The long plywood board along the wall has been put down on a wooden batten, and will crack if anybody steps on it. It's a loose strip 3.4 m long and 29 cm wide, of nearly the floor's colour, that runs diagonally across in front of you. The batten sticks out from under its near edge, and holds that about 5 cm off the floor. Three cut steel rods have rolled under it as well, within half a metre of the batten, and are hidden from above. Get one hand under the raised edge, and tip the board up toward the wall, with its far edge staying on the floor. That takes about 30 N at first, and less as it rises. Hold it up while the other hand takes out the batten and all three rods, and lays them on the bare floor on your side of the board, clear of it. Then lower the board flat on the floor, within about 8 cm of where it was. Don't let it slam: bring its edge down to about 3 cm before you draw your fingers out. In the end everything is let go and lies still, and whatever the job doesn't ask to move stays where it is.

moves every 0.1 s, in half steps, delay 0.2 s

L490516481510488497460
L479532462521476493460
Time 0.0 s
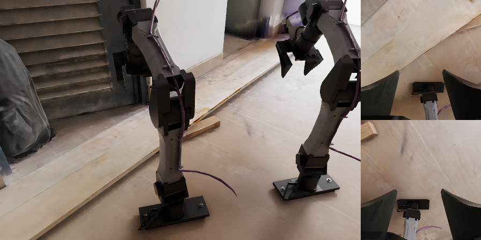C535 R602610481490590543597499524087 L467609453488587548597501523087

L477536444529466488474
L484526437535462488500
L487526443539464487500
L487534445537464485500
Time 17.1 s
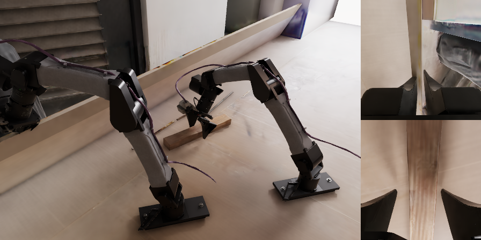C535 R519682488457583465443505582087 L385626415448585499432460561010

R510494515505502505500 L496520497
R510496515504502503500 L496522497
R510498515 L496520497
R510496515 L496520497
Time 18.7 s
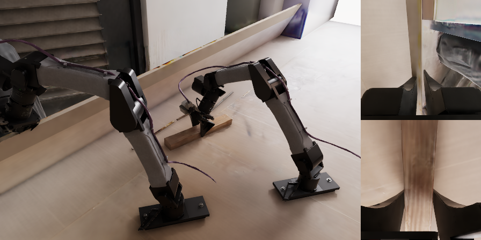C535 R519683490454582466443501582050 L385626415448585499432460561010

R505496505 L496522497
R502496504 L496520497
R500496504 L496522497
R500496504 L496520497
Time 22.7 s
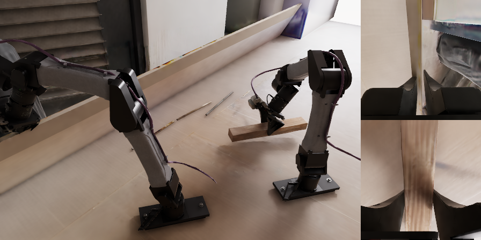C535 R589675483450586488477500597050 L385626415448585499432460561010

R481530490493496511490 L496520497
R481532492493496511490 L496520497
R483536490492496513490 L496522497
R482536488492496513490 L496520497
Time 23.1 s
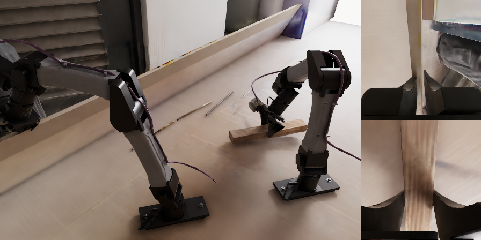C535 R590678483450586489476499597050 L385626415448585499432460561010

R480530488494496513490 L496520497
R477522491494496513490 L496522497
R477518491493496511529 L496520497
R475518491493498511529 L496522497
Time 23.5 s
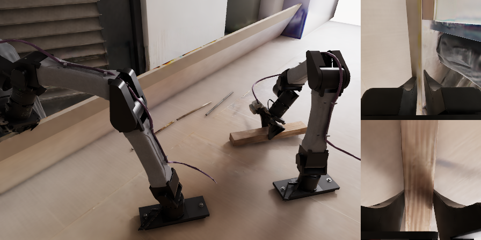C535 R591680483450586488476500597050 L385626415448585499432460561010

R475518493493498511525 L496520497
R477518491493498511500 L496520497
R476516489493498511500 L496520497
R481510490495498509500 L496520497
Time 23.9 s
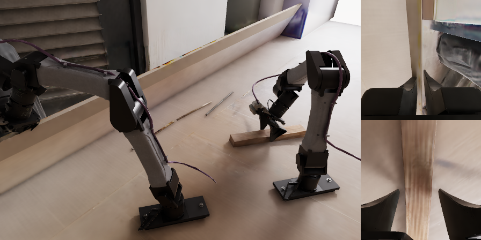C535 R590681483450586488476500597077 L385626415448585499432460561010

R487504496497498506500 L496520497
R492502497 L496520497
R494502499 L496520497
L496520497
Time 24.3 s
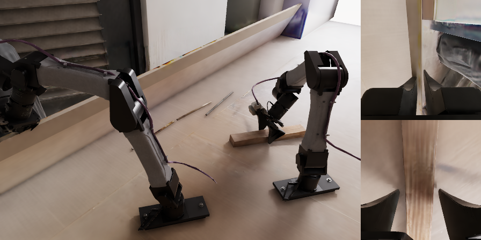C535 R589682482446583486476501597077 L385626415448585499432460561010

L496520497
L496522497
L496520497
L496520497
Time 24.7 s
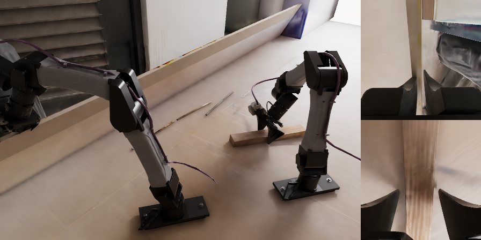C535 R588682482446583485476501597077 L385626415448585499432460561010

L496522497
L496520497
L496520497
L496520497
L496520497
L496520497
R501454506 L496522497
R499406510 L496520497
R491370527506500501500 L496522497
R485354544516500502500 L496522497
R462380539517500504480 L496520497
R439410530513500506480 L496520497
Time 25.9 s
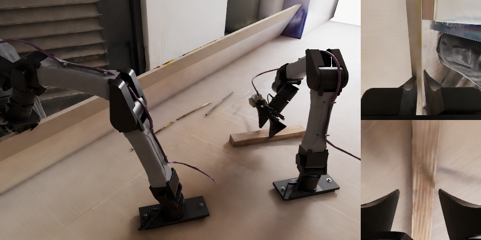C535 R587671481446582479475508596077 L385626415448585499432460561010

R445440515505502507488 L496520497
R439458510501504508500 L496520497
R429472511499506510500 L496520497
R413478511499504512500 L496520497
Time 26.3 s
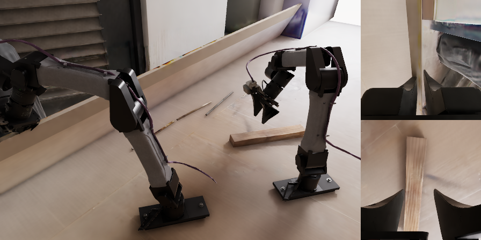C535 R580661485446582481470502596058 L385626415448585499432460561010

R407484511496506515500 L496522497
R409488511494506513500 L496522497
R408490509492506513500 L496520497
R433486508493508511500 L496520497
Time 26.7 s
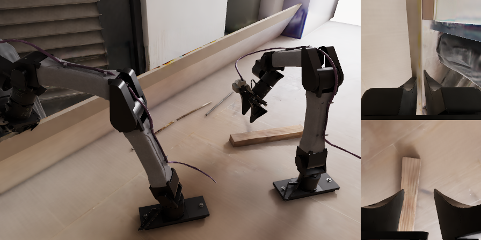C535 R566660486443579480468501595058 L385626415448585499432460561010

R433484508493508511500 L496520497
R425484511496506513500 L496520497
R409486511496504513500 L496520497
R432486506493504511500 L496522497
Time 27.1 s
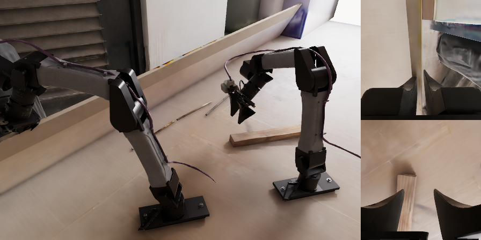C535 R556661486440577478468502595058 L385626415448585499432460561010

R433486508493504511500 L496522497
R425486513494504513500 L496520497
R407486511494502513500 L496520497
R430484507493504511500 L496520497
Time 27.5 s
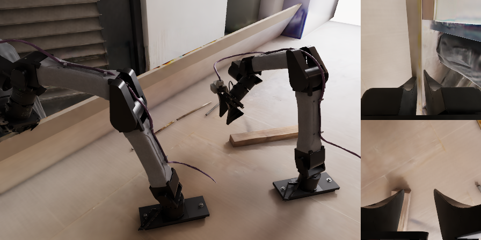C535 R545663486437574476466502594058 L385626415448585499432460561010

R430484507493504511500 L496520497
R425484511493504511500 L496522497
R409486511494502513500 L496520497
R430486507493502511500 L496522497
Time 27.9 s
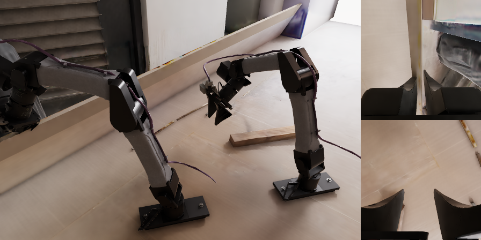C535 R533664487435571474464502593058 L385626415448585499432460561010

R432486506491504511500 L496520497
R423484511494504513500 L496520497
R408484509494502513500 L496520497
R432486502491502509500 L496520497
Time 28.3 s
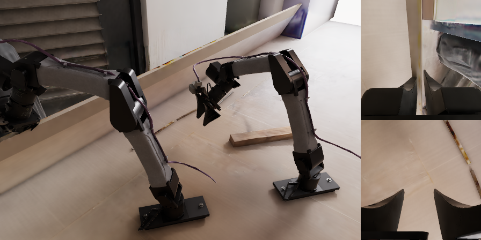C535 R520665488432567472463501593058 L385626415448585499432460561010

R430486505491502509500 L496522497
R423484511493502511500 L496520497
R409486511494500513500 L496522497
R432486502493500511500 L496520497
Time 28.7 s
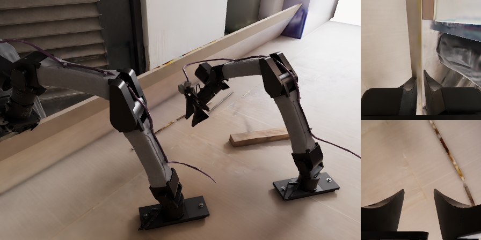C535 R508667489430564470462501592058 L385626415448585499432460561010

R432486502493500511500 L496520497
R425484509493502511500 L496520497
R411486511494500513500 L496520497
R416496502491500511500 L496522497
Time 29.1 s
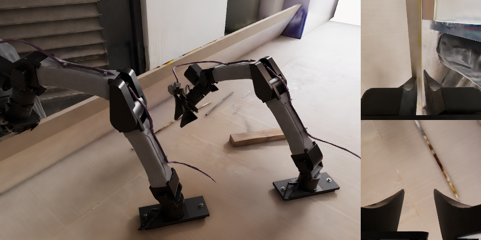C535 R498668489428561468460502592058 L385626415448585499432460561010

R428500501491500511500 L496520497
R440498503493500509500 L496520497
R456490505493502507500 L496520497
R462488505495502507500 L496520497
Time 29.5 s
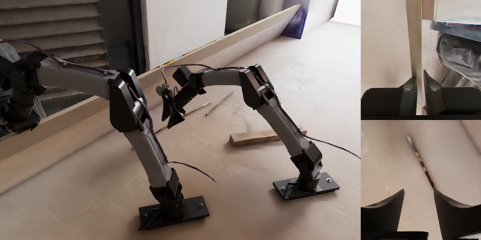C535 R485670490426557466459500591058 L385626415448585499432460561010

R468490504495502507500 L496520497
R470492504495500505500 L496522497
R472492501497500504500 L496520497
R476492501 L496520497
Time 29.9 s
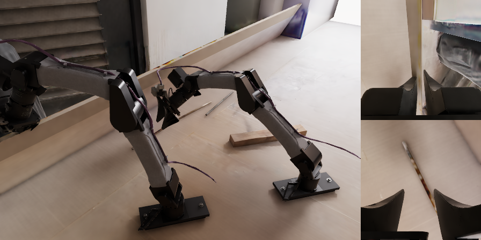C535 R479672490424555465459501591058 L385626415448585499432460561010

R478490501 L496522497
R478490501497502504500 L496520497
R482492500495502505500 L496520497
R486492502 L496520497
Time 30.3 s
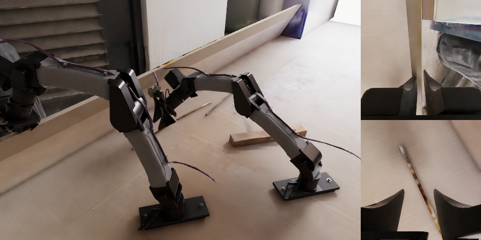C535 R475673491424554464458500591058 L385626415448585499432460561010

R488488503 L496520497
R490484503 L496520497
R490480503 L496520497
R492480503 L496520497
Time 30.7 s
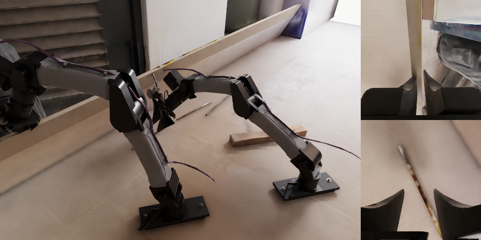C535 R474675490424554464458502591058 L385626415448585499432460561010

R492480503 L496520497
R494484503 L496520497
R496490502 L496520497
R498496502 L496520497
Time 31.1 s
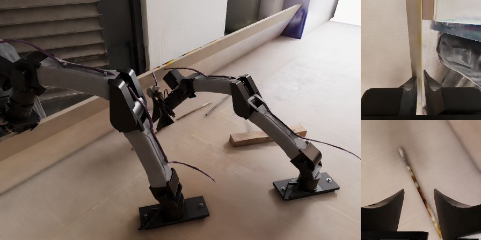C535 R473673490423553464458501591058 L385626415448585499432460561010

L496520497
R502504502 L496520497
R502504502 L496520497
L496520497
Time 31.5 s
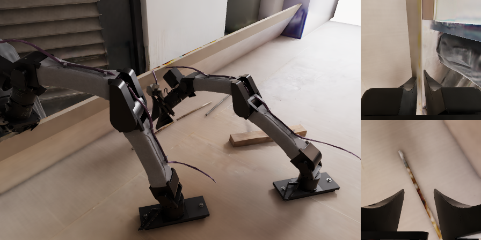C535 R473672491422552464458501591058 L385626415448585499432460561010

L496520497
R500524500 L496520497
R500542500 L496522497
R507556495 L496520497
R511562491495500491500 L496520497
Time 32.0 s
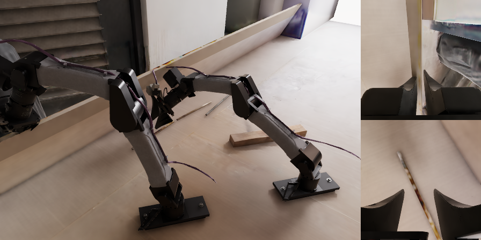C535 R472672491422551464458500591058 L385626415448585499432460561010

R509558493495500493500 L496520497
R507550493497500494500 L496520497
R507546493497500494500 L496520497
R509538493497500494500 L496520497
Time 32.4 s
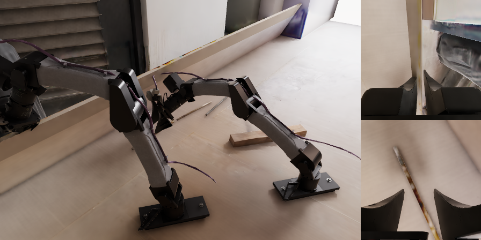C535 R471678492421551465458499591058 L385626415448585499432460561010

R507538493497500494500 L496520497
R505538493497500492500 L496520497
R505540495497500492500 L496522497
R503536496497500494500 L496520497
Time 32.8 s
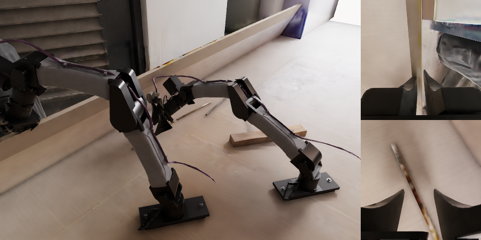C535 R471681492421551465458499591058 L385626415448585499432460561010

R502520498 L496520497
R504520498 L496520497
R504520498 L496520497
R504520498 L496520497
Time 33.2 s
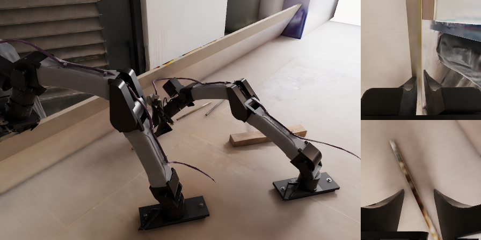C535 R471684492422551464458500591058 L385626415448585499432460561010

R503520496 L496520497
R505520495 L496520497
R505520495 L496520497
R505520495 L496520497
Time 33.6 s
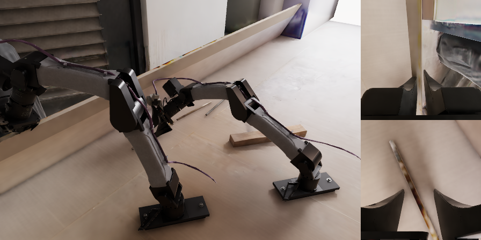C535 R471684492422551464458500591058 L385626415448585499432460561010

R506520497 L496520497
R506520497 L496520497
R506520497 L496520497
R504518498 L496520497
R504518498 L496520497
R504518498 L496520497
R504516498 L496522497
R504516498 L496520497
R504516498 L496522497
R504516498 L496520497
R504514498 L496522497
R504514498 L496520497
R504514498 L496520497
R504516498 L496520497
R504514498 L496520497
R504514498 L496520497
R504516498498502496460 L496522497
R504514498498502496460 L496522497
R504516498498502496460 L496522497
R506516499500502496481 L496522497
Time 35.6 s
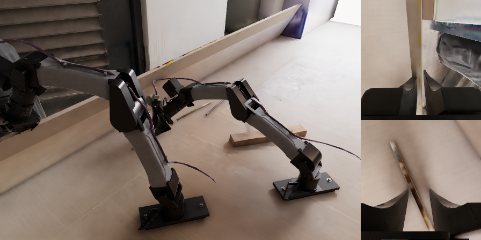C535 R471684492422550464458499591041 L385626415448585499432460561010

R506516499497502494485 L496522497
R508516499497502494485 L496520497
R506514501497502494485 L496520497
R517470488497502494490 L496520497
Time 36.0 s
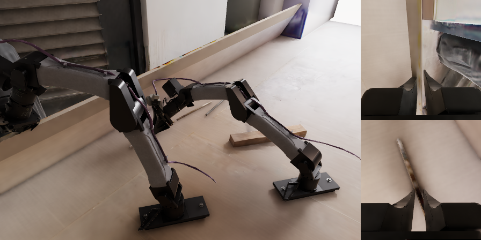C535 R470684491422550463457499590016 L385626415448585499432460561010

R525426477 L496520497
R534390464 L496520497
R530354464504504501489 L496522497
R512356484509504511491 L496520497
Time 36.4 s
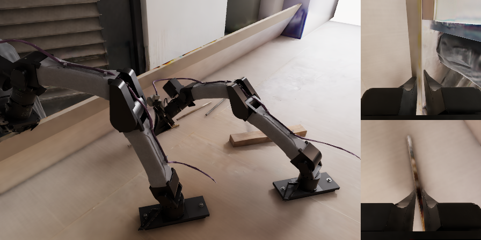C535 R474683488424553461457504590011 L385626415448585499432460561010

R496356500510502519491 L496520497
R483360510513500525491 L496520497
R481358512513498527491 L496520497
R479358513514498529491 L496522497
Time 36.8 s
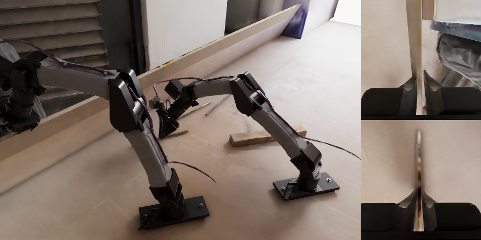C535 R479683483429559461460511591010 L385626415448585499432460561010

R479356513514498529491 L496522497
R481358512512498529491 L496522497
R497350488511496527491 L496520497
R516354464509496525491 L496522497
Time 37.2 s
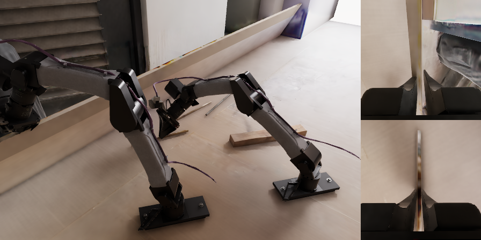C535 R479682483429559462461511591010 L385626415448585499432460561010

R519382461507496521491 L496522497
R526418450504496516491 L496522497
R533452438501494512491 L496522497
R543468424499494508491 L496522497
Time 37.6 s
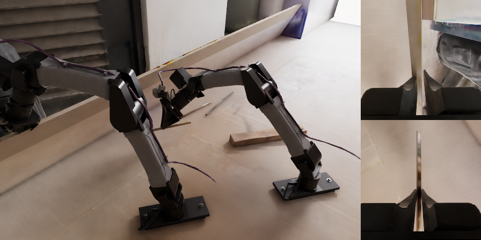C535 R482668480425556466461504592010 L385626415448585499432460561010

R543466422501496510491 L496520497
R541456426503496512491 L496522497
R544454428503498512491 L496520497
R526456452505498509491 L496522497
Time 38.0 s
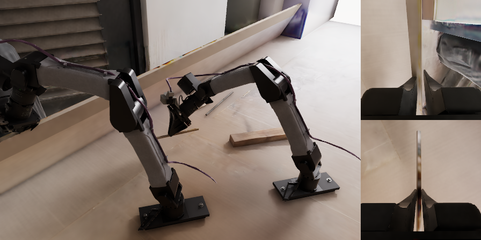C535 R490670470425556464460505591010 L385626415448585499432460561010

R528466452503498508491 L496520497
R532474448505500507491 L496520497
R546478434505500507491 L496520497
R528472450505498507491 L496520497
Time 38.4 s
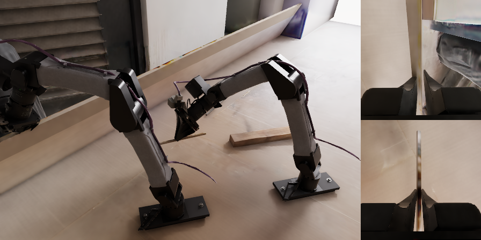C535 R498668459425554463459504591010 L385626415448585499432460561010

R527476454503498508491 L496520497
R531484454505500509491 L496522497
R540492445503500508491 L496520497
R536508445503500506491 L496522497
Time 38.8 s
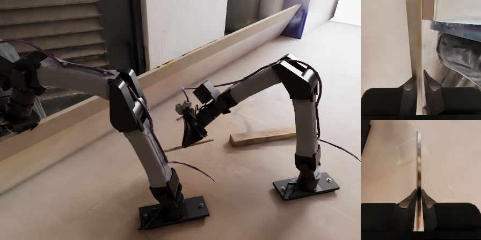C535 R504669450424554464459504591010 L385626415448585499432460561010

R527518454503500506491 L496520497
R518516470 L496520497
R513520478 L496520497
R504514487505500507491 L496520497
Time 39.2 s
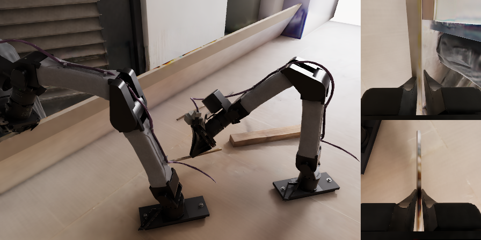C535 R511673441424554463458504591010 L385626415448585499432460561010

R503514490505500507491 L496520497
R505516489 L496520497
R503516492 L496520497
R499516494 L496520497
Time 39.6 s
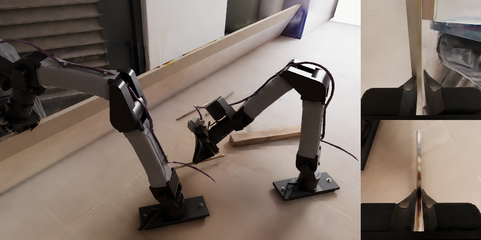C535 R513678439423553464459502591010 L385626415448585499432460561010

R499516494 L496522497
R499520494 L496520497
R501524494 L496520497
R501524494 L496520497
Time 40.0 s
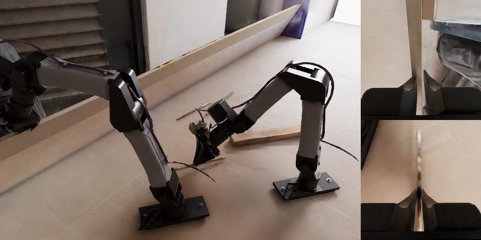C535 R514679438422552465459501591010 L385626415448585499432460561010

R501524494 L496520497
R501518494500498500535 L496522497
R501518494500498498535 L496520497
R503516494500498496526 L496520497
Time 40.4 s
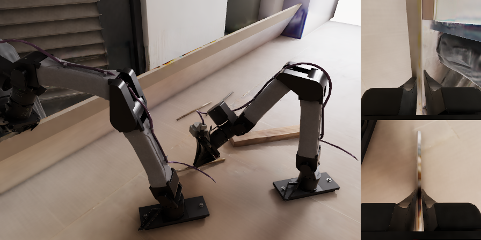C535 R514681438422552465459500591014 L385626415448585499432460561010

R505518493 L496520497
R505518493 L496520497
R505518493 L496520497
R505518495 L496520497
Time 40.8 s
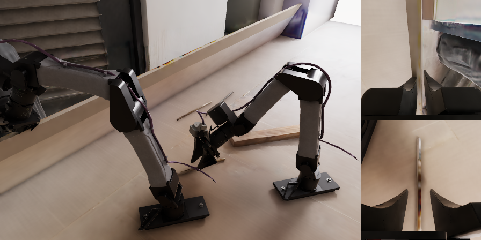C535 R513681438422551465459500591043 L385626415448585499432460561010

R506514497 L496522497
R504508500 L496520497
R504506500 L496520497
R502506500 L496520497
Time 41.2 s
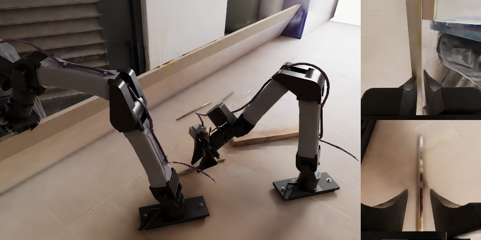C535 R514682437423552464458501591043 L385626415448585499432460561010

R502504500 L496520497
L496520497
L496520497
L496520497
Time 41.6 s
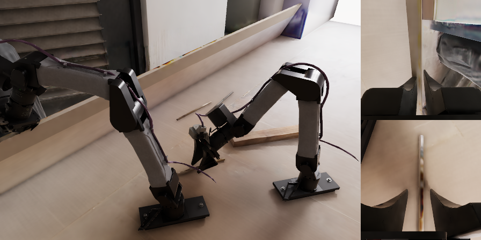C535 R514683437423553464458501591043 L385626415448585499432460561010

L496522497
L496520497
L496520497
L496522497
L496520497
R494454503 L496520497
R489408505 L496520497
R477376523503508508509 L496520497
R461360543508514517509 L496520497
R476390563506528513506 L496520497
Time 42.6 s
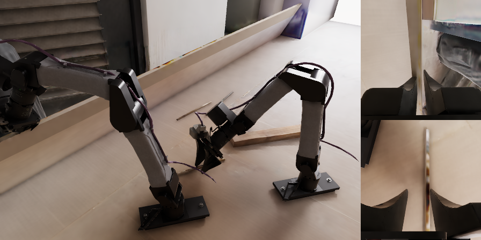C535 R517680436427557462459507591045 L385626415448585499432460561010

R494426579501540508500 L496520497
R508452598498550502500 L496520497
R515464607496556500500 L496520497
R518466611496558500500 L496520497
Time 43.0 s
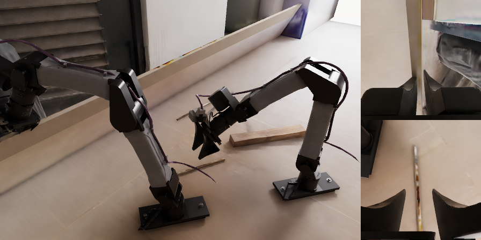C535 R515668442422555472468504595052 L385626415448585499432460561010

R520468610498560502500 L496520497
R522470610498560502500 L496520497
R525472608498560502500 L496520497
R529474609496560500500 L496520497
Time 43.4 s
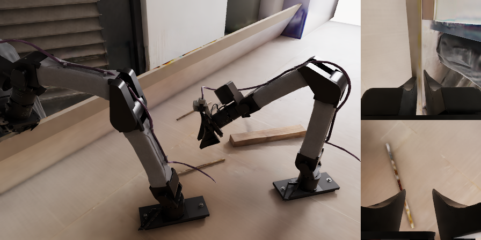C535 R518668454419558489491506599052 L385626415448585499432460561010

R528472609498560500500 L496520497
R526472614498562502500 L496520497
R523468618500562502500 L496520497
R523470622500562502500 L496520497
